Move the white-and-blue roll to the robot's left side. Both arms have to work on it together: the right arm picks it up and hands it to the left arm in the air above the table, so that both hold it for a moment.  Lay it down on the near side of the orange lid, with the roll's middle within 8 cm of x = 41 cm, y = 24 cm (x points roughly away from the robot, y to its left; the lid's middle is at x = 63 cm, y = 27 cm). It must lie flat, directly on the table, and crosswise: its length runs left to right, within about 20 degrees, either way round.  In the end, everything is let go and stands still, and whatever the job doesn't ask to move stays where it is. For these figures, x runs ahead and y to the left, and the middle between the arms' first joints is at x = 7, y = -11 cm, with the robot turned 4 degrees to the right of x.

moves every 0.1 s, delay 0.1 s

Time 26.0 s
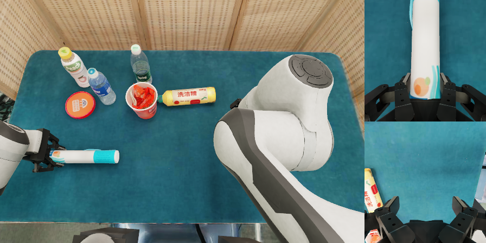C569 R533659298482598500499500400085e561552188 L394711296531595500500500400044e422557246

L499508501
L500505501
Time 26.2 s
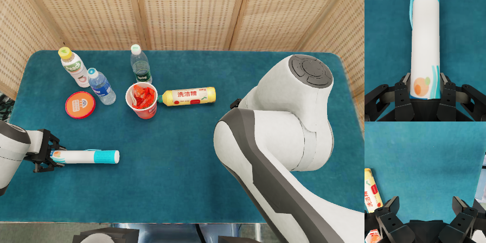C569 R533659298482598500499500400085e561552188 L394712296531595500500500400044e422557248

L500502500
hold
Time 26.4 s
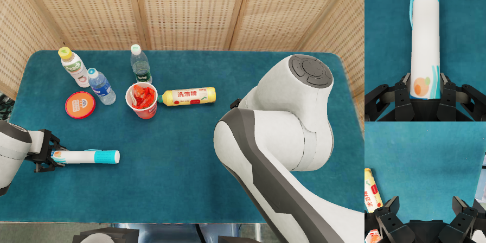C569 R533659298482598500499500400085e561552188 L394713296531595500500500400044e422558249

hold
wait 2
L500501500501501500540
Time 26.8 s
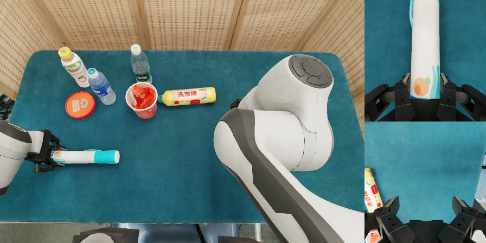C569 R533659298482598500499500400085e561552188 L393713296531595500500500400044e422558249

L500500500500501500540
L500499500500500500540
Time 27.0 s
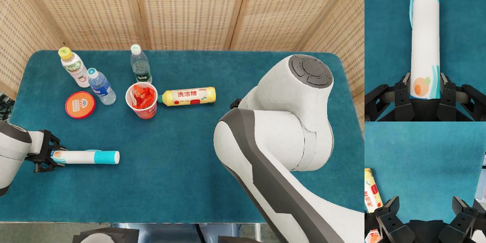C569 R533659298482598500499500400085e561552188 L393713296531595500500500400048e422558249

L500498500500500500532
L499490500500500500523
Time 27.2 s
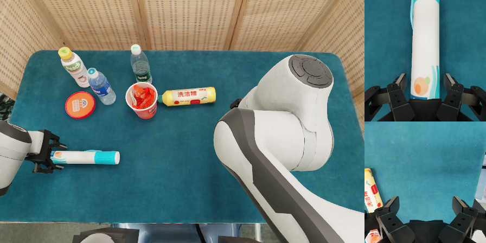C569 R533659298482598500499500400085e561552188 L393713296531595500500500400066e422558248

L498483499499500500514
L495466498500501500505
